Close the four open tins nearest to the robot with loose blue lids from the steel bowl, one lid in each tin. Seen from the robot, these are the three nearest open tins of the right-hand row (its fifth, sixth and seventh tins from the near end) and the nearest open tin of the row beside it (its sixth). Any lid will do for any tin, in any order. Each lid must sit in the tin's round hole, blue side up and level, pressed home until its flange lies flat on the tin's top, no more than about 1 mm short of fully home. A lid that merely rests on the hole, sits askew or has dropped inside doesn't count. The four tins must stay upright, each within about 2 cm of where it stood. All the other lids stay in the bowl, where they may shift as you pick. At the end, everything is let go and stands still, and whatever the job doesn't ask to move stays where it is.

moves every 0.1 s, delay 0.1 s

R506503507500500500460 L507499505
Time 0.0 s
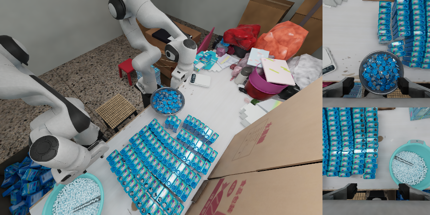C558 R422661276501600499431500428079e339577356 L535662400498600499434498425078e451577478

R512505515500500500460 L514498510
R520509523500500500475 L523496516
R522510525 L526496518
R523511526500499500510 L526496518
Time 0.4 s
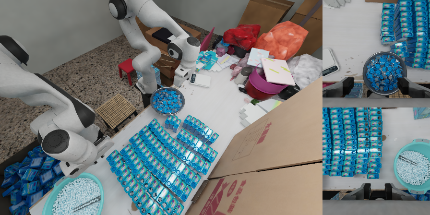C558 R428663283501600500431500428032e339577356 L541661405498600499435498424078e452576477

R523511526 L526497518
R523510526 L526496518
R523510525 L527496518
R523510526500499500500 L524496516
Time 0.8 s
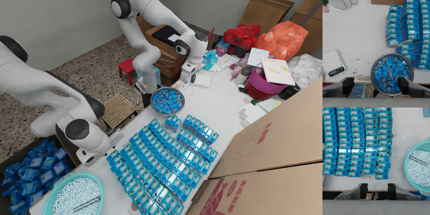C558 R437667294501600499432500427038e341575354 L552659412498600499435498424078e455575475

R524511526 L521497514
R524510526 L515498511
R523510525500499500500 L512498509
R523510526 L510499507
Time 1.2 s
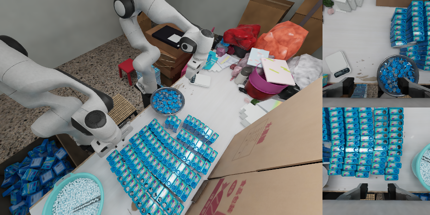C558 R446671304501600499433500426038e346573351 L559658418498600499435498424078e458573472

R523510526 L510499507
R524510526500499500500 L511499507
R524510526 L511498507
R523510526 L511498507
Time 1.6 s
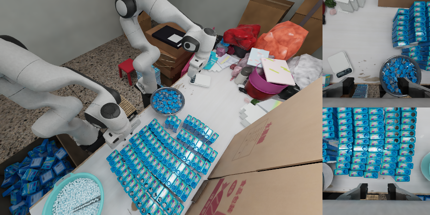C558 R455675315501600499434500425038e353572348 L563658421498600499435498424078e460573472

R523511526500499500500 L511499508
R523510526 L510499508
R524510526 L511498507
R524510525500499500500 L507499504
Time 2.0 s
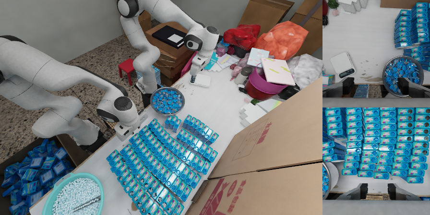C558 R464679326501600499435500424038e362571345 L567657424498600499435498424078e462572471

R523510525 L503500502
R523511526
R523510526500499500500
R524510526
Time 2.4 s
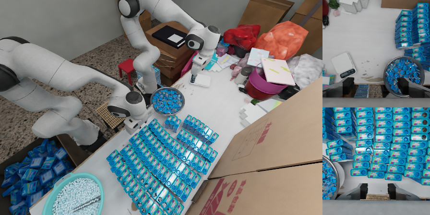C558 R473683337501600500436500424038e372571341 L568657424498600499435498424078e463572470

R524510525500499501500
R523511526
R523511526
R523510526499499500500
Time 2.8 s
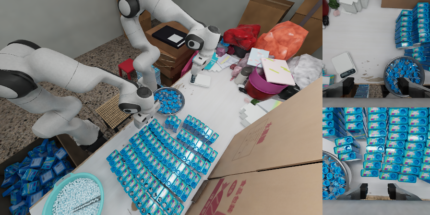C558 R482688348500600500437500423038e384573336 L568657424498600499434498424078e463572470

R524510526
R524510526500499500500
R523510526
R523510525
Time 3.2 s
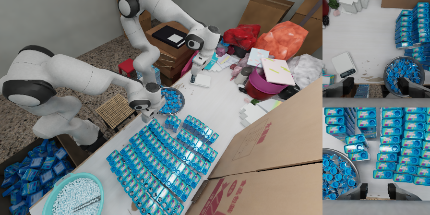C558 R492692359500600500438500422038e395577333 L568657424498600499434498424078e463572470

R523510526499499500500
R524511526
R523511526500499501500
R523510525
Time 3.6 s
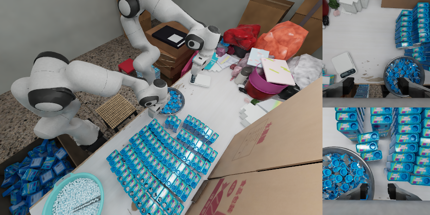C558 R501696370500600500439500421037e407583332 L568657424498600499434498424078e463572470

R524510525499499500500
R524512525
R523513526
R520512521500499501500
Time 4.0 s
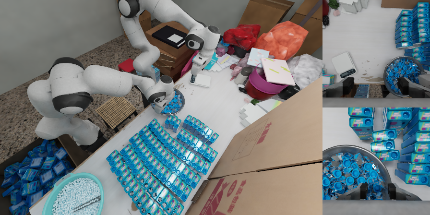C558 R510700381500600499440500420037e417590334 L568657424498600499434498424078e463572470

R517511517
R512509512
R509507509
R508506507
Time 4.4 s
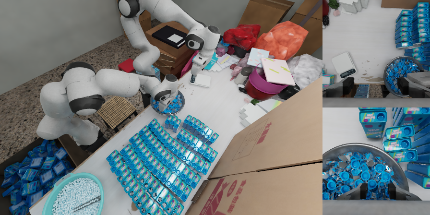C558 R516704387499600500441499420037e424597336 L568657424498600499434498424078e463572470

R508506508
R508508508
R507507508
R507506507
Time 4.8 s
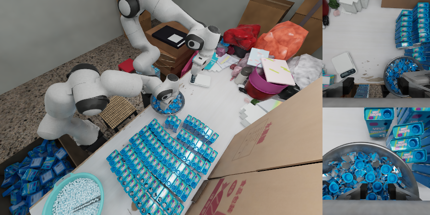C558 R518707390499600500441499420037e427600338 L568657424498600499434498424078e463572470

R506506506
R505506505
R504505504
R504505504
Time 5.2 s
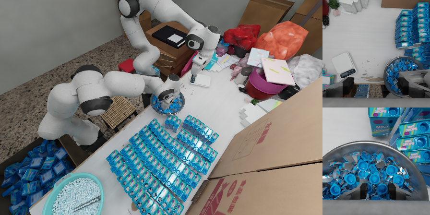C558 R520709393499600500441499420037e429603339 L568657424498600499434498424078e463572470

R504505505
R504505504
R503502501
hold
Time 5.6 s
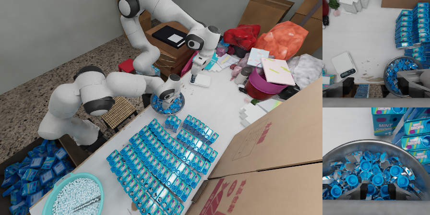C558 R522710394499600500440499420037e430605340 L568657424498600499434498424078e463572470

hold
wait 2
R499510500
R499519500
R499522501
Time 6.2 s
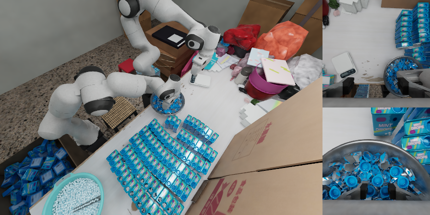C558 R521712394499600499441499420037e430606341 L568657424498600499434498424078e463572470

R501517501
R501507500
R501504500
R501503500500500499495
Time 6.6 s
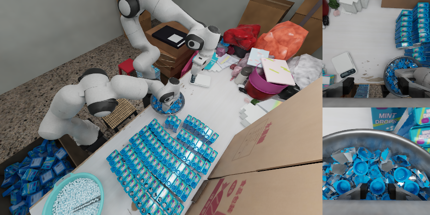C558 R521718394499600499441499420037e432608341 L568657424498600499434498424078e463572470

R501502501500500499495
R500501501500500500495
R500500500500500500495
R500500500500500500495
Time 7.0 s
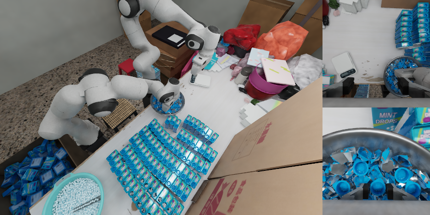C558 R521718394500600499441499419029e432609341 L568657424498600499434498424078e463572470

R500500500500500500495
R500500500500500500495
R500500500500500500495
R500492500500500500509
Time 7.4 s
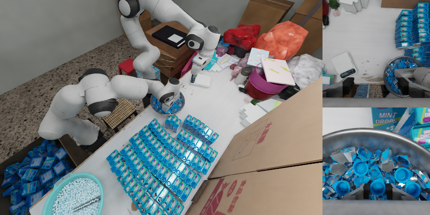C558 R521718394500600499441499419028e432608341 L568657424498600499434498424078e463572470

R500484500
R496469495
R492461490
R493474491
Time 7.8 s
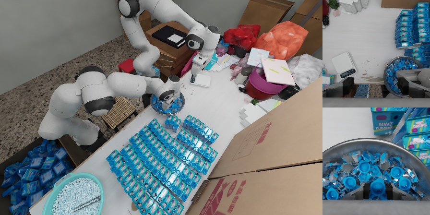C558 R521710393500600499441499420028e430605341 L568657424498600499434498424078e463572470

R496493497
R498506502
R500503501
R501497499
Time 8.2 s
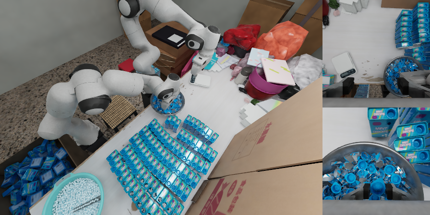C558 R520707392499600499441499419028e427601339 L568657424498600499434498424078e463572470

R499498499
hold
hold
hold
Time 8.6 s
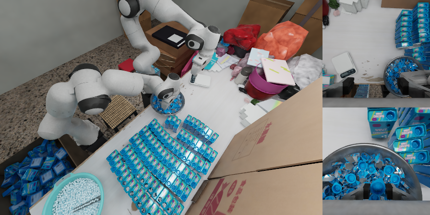C558 R520706391499600499441499419028e427600339 L568657424498600499434498424078e463572470

hold
R495497492
R491495484500498500500
R485493475501496500500
R482493473501495500500
R480495471501494500500
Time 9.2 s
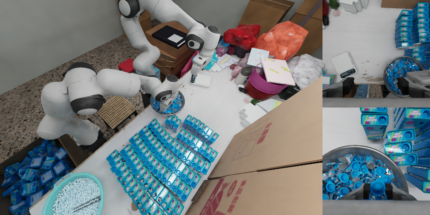C558 R516704384500600499444499417028e423596336 L568657424498600499434498424078e463572470

R481495472500493500500
R481497472501491500500
R482498472501490500500
R481499471501491500500
